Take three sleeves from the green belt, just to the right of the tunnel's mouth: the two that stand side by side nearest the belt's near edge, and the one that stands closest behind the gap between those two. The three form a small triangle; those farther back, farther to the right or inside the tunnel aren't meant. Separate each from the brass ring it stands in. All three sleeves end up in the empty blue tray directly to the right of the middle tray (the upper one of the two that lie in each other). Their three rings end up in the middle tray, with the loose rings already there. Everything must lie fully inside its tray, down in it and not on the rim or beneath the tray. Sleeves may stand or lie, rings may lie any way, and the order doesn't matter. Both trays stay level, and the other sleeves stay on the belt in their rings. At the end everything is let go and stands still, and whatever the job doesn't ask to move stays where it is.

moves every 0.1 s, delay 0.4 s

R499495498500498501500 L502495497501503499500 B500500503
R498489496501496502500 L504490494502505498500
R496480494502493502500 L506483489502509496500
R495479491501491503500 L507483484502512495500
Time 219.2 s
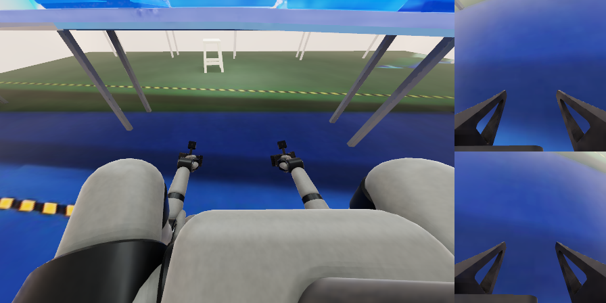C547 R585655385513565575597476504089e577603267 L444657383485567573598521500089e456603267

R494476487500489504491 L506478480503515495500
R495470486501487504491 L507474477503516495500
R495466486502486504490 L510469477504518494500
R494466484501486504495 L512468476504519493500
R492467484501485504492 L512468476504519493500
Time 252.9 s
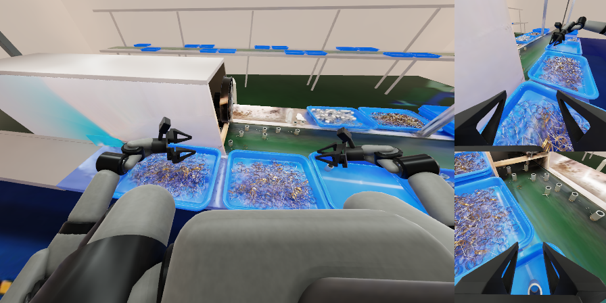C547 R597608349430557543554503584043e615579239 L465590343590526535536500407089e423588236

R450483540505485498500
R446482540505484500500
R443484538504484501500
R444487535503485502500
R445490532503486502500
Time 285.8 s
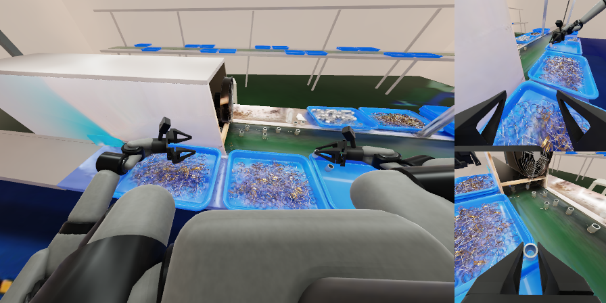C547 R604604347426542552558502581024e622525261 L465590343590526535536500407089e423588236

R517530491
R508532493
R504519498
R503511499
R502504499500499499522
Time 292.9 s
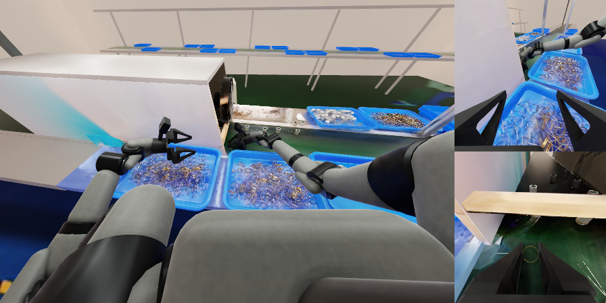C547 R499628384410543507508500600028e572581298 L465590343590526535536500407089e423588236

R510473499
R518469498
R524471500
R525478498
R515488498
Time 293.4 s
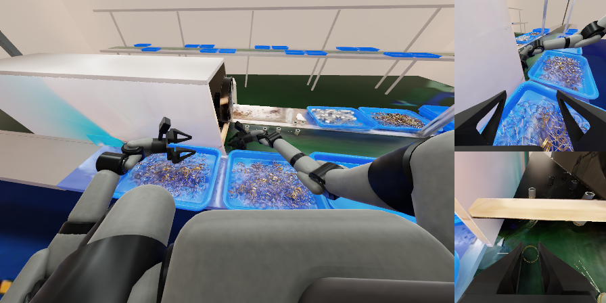C547 R500624384410543507508502600028e574580297 L465590343590526535536500407089e423588236

R506496499
R501498499
R499498499
R500498500
R500498500
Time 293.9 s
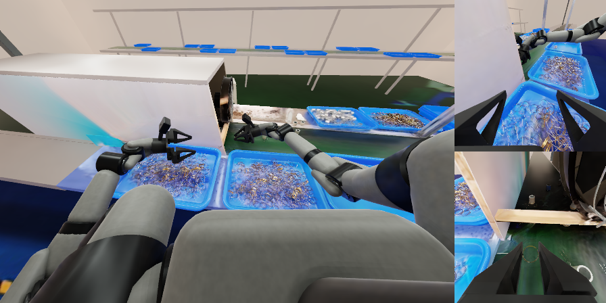C547 R509615384410544507508501600028e583578295 L465590343590526535536500407089e423588236

R500498500
R500498500
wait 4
R509497491
R517495482
R528497471
R535502462499500499490
R538505451
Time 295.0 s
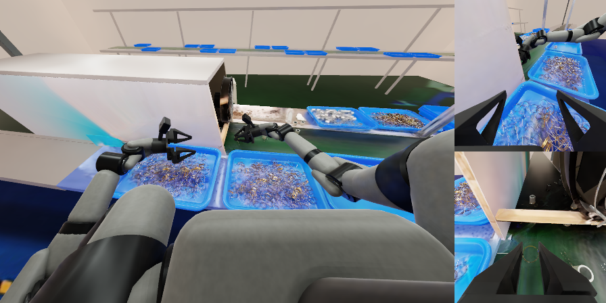C547 R509613382410543506507501600028e586578293 L465590343590526535536500407089e423588236

R539503446
R536504441500500498490
R534506440
R529516448
R525525455499499499490
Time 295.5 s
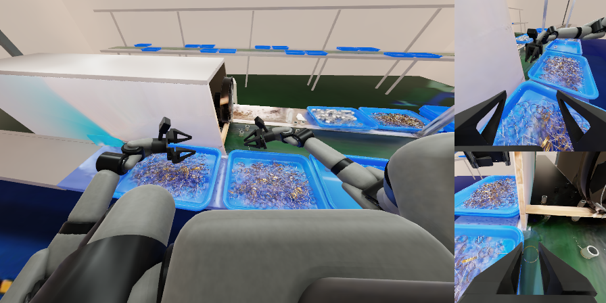C547 R522609365409542505506501600028e602576280 L465590343590526535536500407089e423588236

R517531469
R510529481
R504518493
R503512497
R499504499501501500518
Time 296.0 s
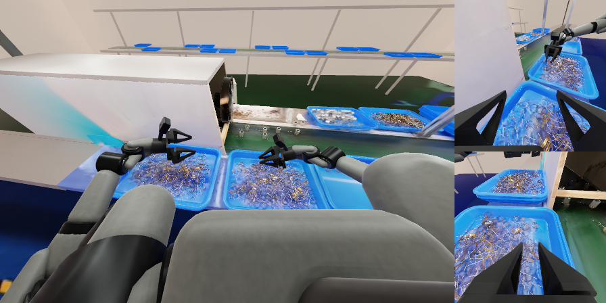C547 R537615341410543504504501600028e618566262 L465590343590526535536500407089e423588236

R499502499501501500518
R499501500501500500513
hold
hold
hold
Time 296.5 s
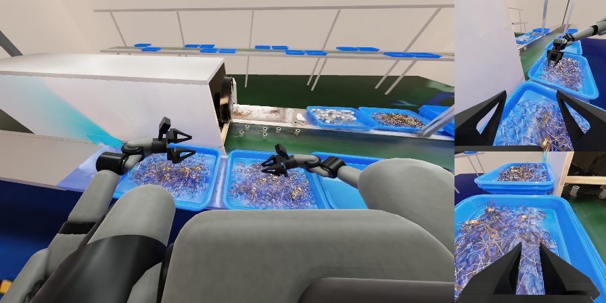C547 R539622338410543504505501600037e619567259 L465590343590526535536500407089e423588236

hold
hold
hold
hold
hold
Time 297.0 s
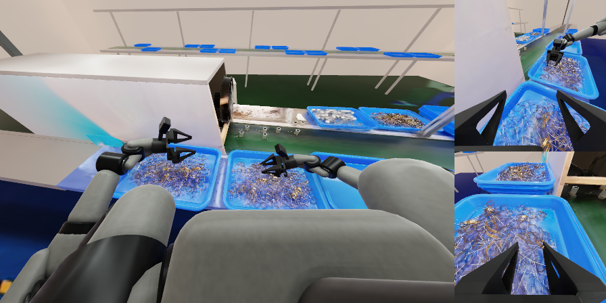C547 R539622338410543504505500600043e619567259 L465590343590526535536500407089e423588236

R500489500
R500479500
R500468508500503499500
R502462519500506497500
R500470542500511496500
R498482559499515495500
R496488567498517495500
R494489565498517495500
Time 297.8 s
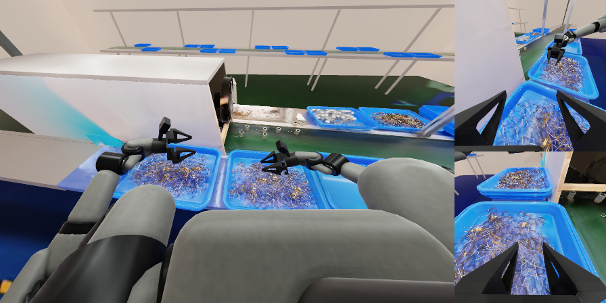C547 R538613340410543507508501600043e619565262 L465590343590526535536500407089e423588236

R493485567500517496500
R493486567500517496500
R492489563499516496500
R491490559499514496500
R486498546500510497500
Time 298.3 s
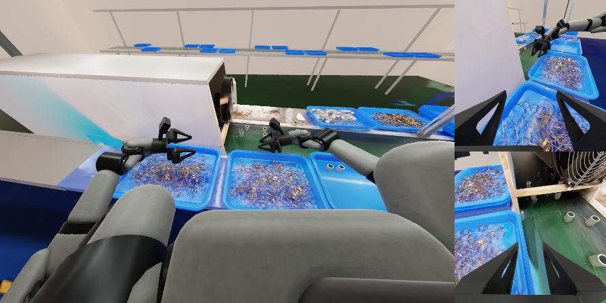C547 R538608371421553531537502593043e610569274 L465590343590526535536500407089e423588236

R481506534500506498500
R481511519
R484513511
R489507507
R493505505
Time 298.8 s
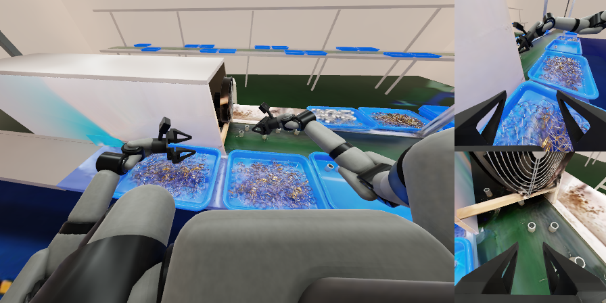C547 R534607397432558546556500583043e596571290 L465590343590526535536500407089e423588236

R494499504
R496499503
R498499501
R498498500
R499497500
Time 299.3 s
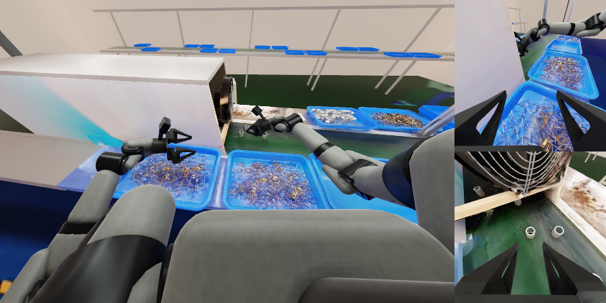C547 R529613401433558546558501582043e588573295 L465590343590526535536500407089e423588236

R499497500
R499497500
R499497500
R500498500
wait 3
R495504504
R491509507
R486513508
R485514508
R486512508
R487509508
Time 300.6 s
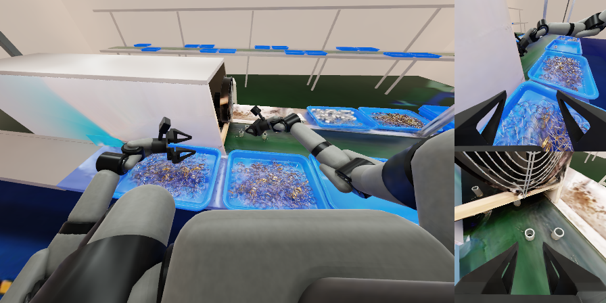C547 R528614402434559546558501582043e586573296 L465590343590526535536500407089e423588236

R488506506
R489505505
R492504504
R494503504
R497500503
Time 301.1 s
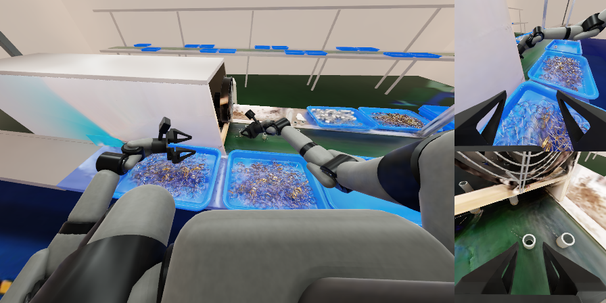C547 R522622406434559547558500582043e578574299 L465590343590526535536500407089e423588236

R498498502
R500498501500499501471
R500498501500499501471
R501498501500500501483
R500498500500500501491
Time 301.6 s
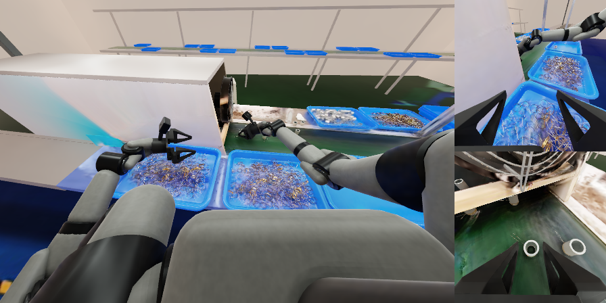C547 R519625407434559546557500582043e574574301 L465590343590526535536500407089e423588236

R500499500500500501491
R500500500500500501491
R500491500
R499484499
R506476495
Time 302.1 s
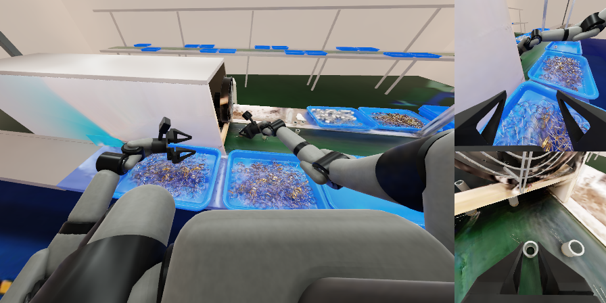C547 R519624408433559546557501582024e574574301 L465590343590526535536500407089e423588236

R515471492
R522477489
R525487486
R516497490
R508505495
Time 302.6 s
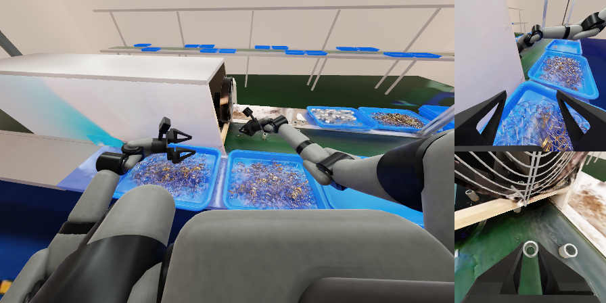C547 R519616407432557546556501583024e577573300 L465590343590526535536500407089e423588236

R503506498
R501503499
R501503499
R501502499
hold
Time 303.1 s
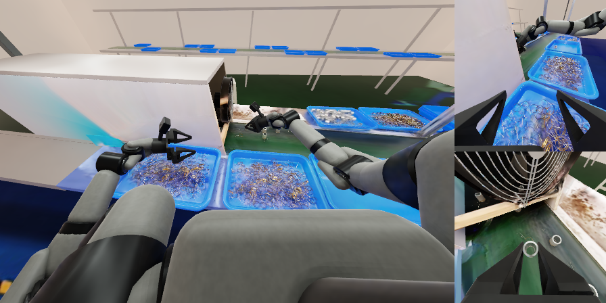C547 R526610404432557547556499583024e586572297 L465590343590526535536500407089e423588236

hold
hold
hold
R510496493
R520492487
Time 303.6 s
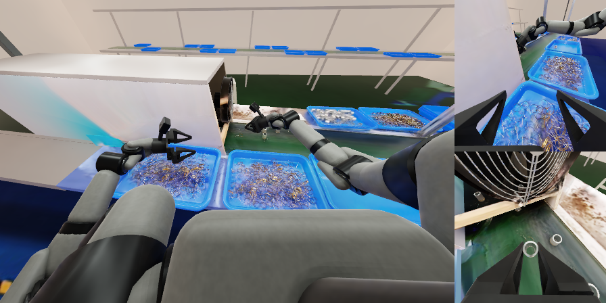C547 R526610403433557547557500582024e588572296 L465590343590526535536500407089e423588236

R535489481500502499490
R544488477
R554489473
R560492468500503498490
R560498465
R559501465500502499490
R558502465
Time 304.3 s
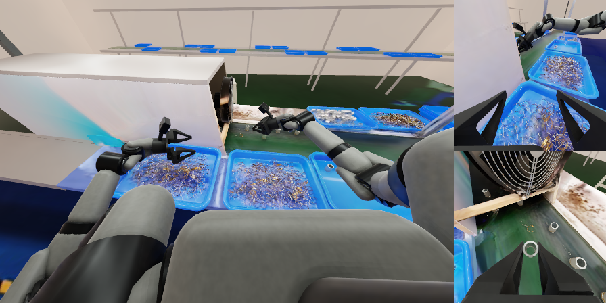C547 R538606395433557547558501582024e598571288 L465590343590526535536500407089e423588236

R557502463499501499490
R556502463
R555503462499500498490e520468463
R550506466499501498490e512485465
R527512472497499499490
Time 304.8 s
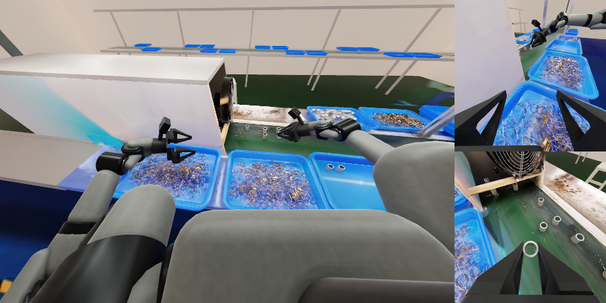C547 R571604377435557551562501578024e617563267 L465590343590526535536500407089e423588236

R529518466496499501490
R545511463497500501490
R558506463499503501490
R555506463498503501490
R554503464
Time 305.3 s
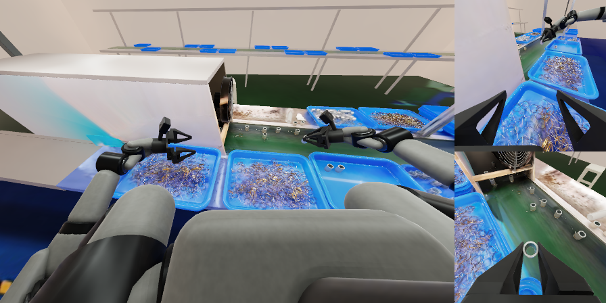C547 R592603364436557551562499578024e623558250 L465590343590526535536500407089e423588236

R555501465500502500490
R555500465e489517488
R544514471e491517494
R534524480502501501490
R518527488
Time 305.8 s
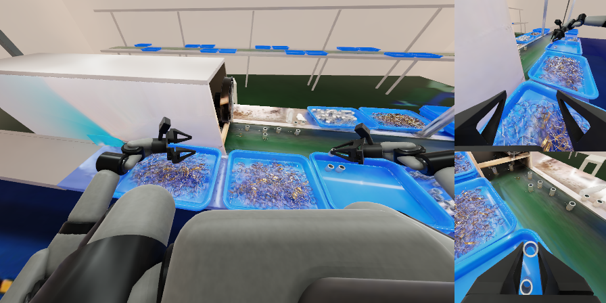C547 R622604347438558553566501575024e619571237 L465590343590526535536500407089e423588236

R510523495
R504513499
R503505501
R502500502501500499522
R502498501501500499522
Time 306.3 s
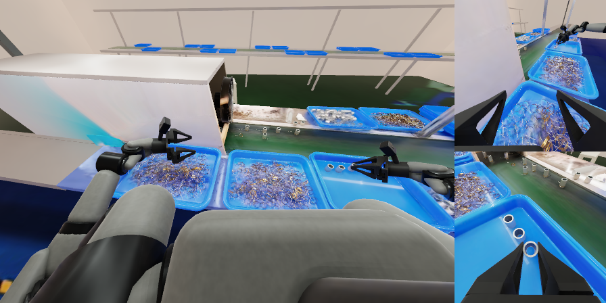C547 R637616337439557554568502574024e617576235 L465590343590526535536500407089e423588236

R501497501501500499516
R501497501
R501498501
R501498501
R501497501
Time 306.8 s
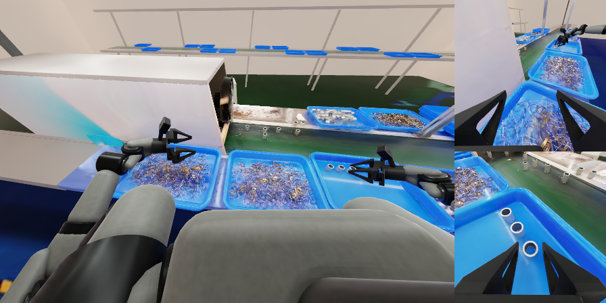C547 R638619337439557554567502574043e617576236 L465590343590526535536500407089e423588236

R501497500
hold
hold
hold
R500489500
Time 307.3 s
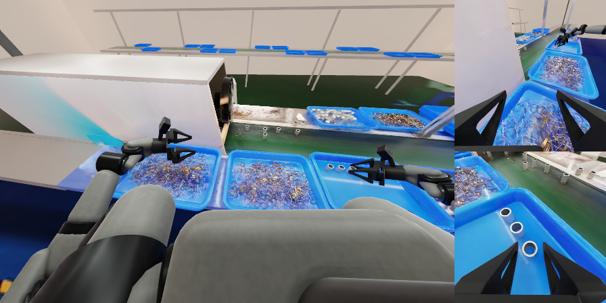C547 R638619337439557555567501574044e617576235 L465590343590526535536500407089e423588236

R500479500
R491468505
R480467509499498500500
R462479519499497501500
R450492528
R443499532499497501500
R444499532499497500500e503498516
R446495534e504496521
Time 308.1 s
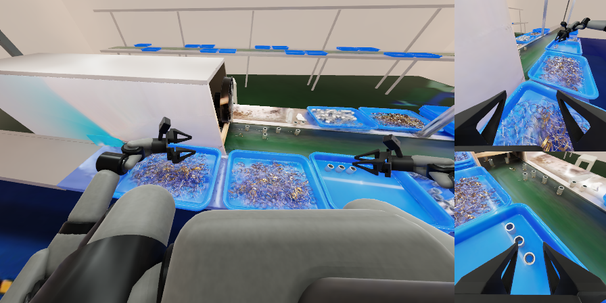C547 R634607340440557555567499574044e617575235 L465590343590526535536500407089e423588236

R446492535501498499500
R447495534500498500500
R445494534500497500500
R446490535501497499500
R448488536
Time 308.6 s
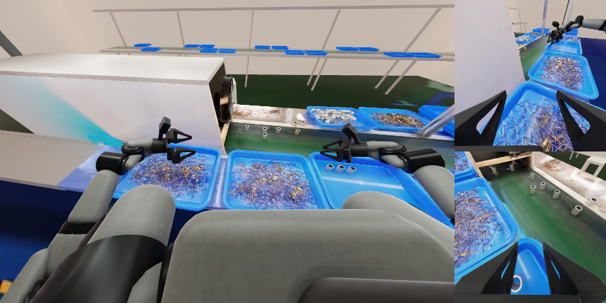C547 R606607356438558552565500576044e618573242 L465590343590526535536500407089e423588236

R448486537502498499500e488502541
R447486538
R447488538502499501500
R446490537501498501500
R446491537501498500500
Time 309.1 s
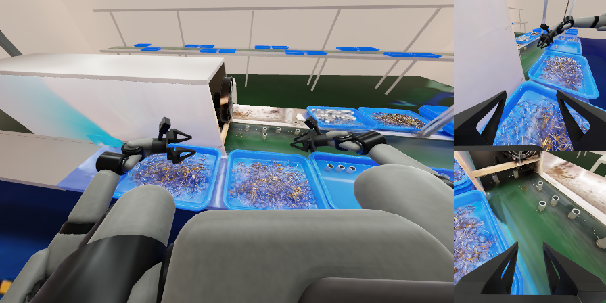C547 R578609371435559548561502579044e619568259 L465590343590526535536500407089e423588236

R444491537
R446494534501498501500
R448496531
R459505525
R466511519500499501500
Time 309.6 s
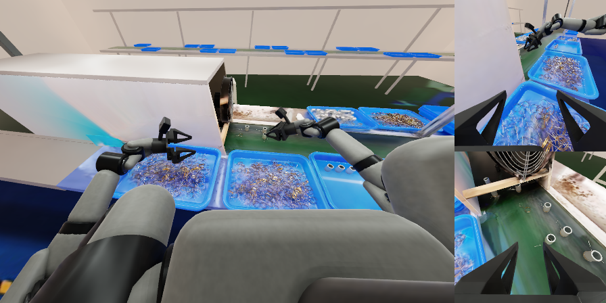C547 R551608388434559547558501581044e605573279 L465590343590526535536500407089e423588236

R479515513
R486515509
R491510505
R492506504
R494503502
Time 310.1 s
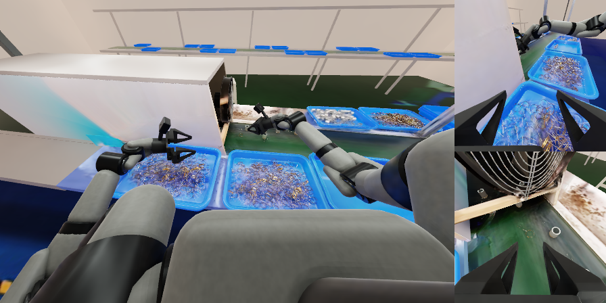C547 R530611400433558546557501582044e589575293 L465590343590526535536500407089e423588236

R497502501
hold
hold
hold
hold
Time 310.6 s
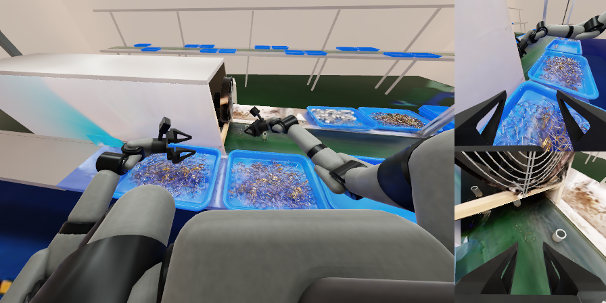C547 R527615403433558546557501582044e584576296 L465590343590526535536500407089e423588236

R494506502
R490511506
R485514507
R484513508
R485510507
R487509506
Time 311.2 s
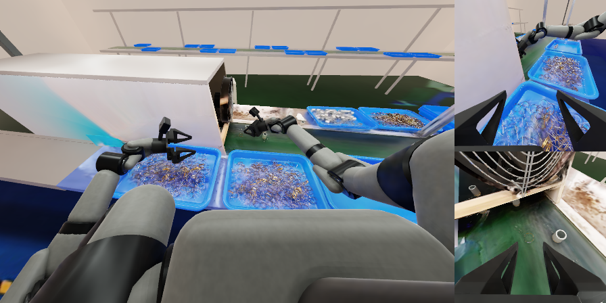C547 R525618404433558546557501582044e582576297 L465590343590526535536500407089e423588236

R490508506
R492508504
R496505504
R498503503
R499501502
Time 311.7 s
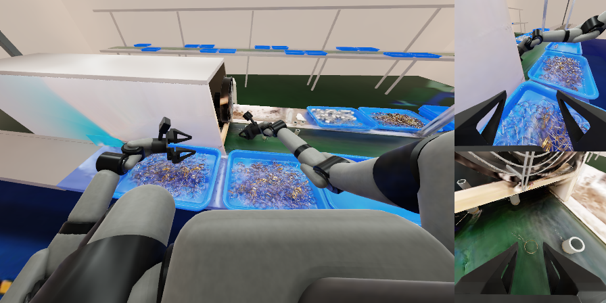C547 R519625407433559546557501582044e574576300 L465590343590526535536500407089e423588236

R499500501
R501498502500500500474
R502499501499500500474
R503499501499500500485
R503499500499501500491
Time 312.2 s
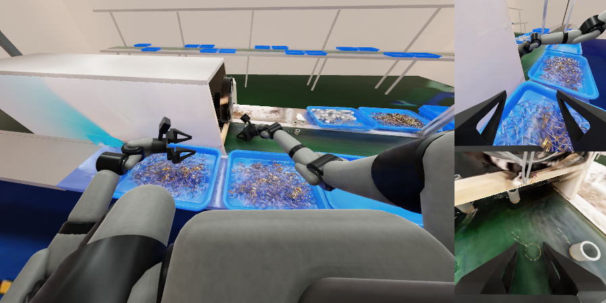C547 R516628407433558545556501583044e571576301 L465590343590526535536500407089e423588236

R502499500500501500491
R502500500500500500491
R501491501
R502483500
R508474494
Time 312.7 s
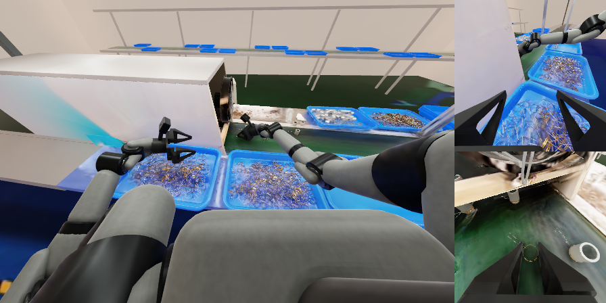C547 R516628408433559545556501583028e571575302 L465590343590526535536500407089e423588236

R515469490
R521475488
R523483486
R514496489
R505503494
